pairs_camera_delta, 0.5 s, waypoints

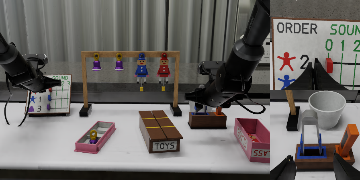R 214 39 757, -1 29 96, 100 -1 1, 50. L -335 -9 907, -8 19 98, 100 -2 9, 0. Camera 323, 0 -97 -25

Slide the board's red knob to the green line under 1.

R: position x=+0 y=+0 z=+0 rotation rx=-0.1 ry=-0.1 rz=-0.1 grip=+1 | L: position x=+14 y=+3 z=+16 rotation rx=-0.3 ry=+0.6 rz=+0.1 grip=+1
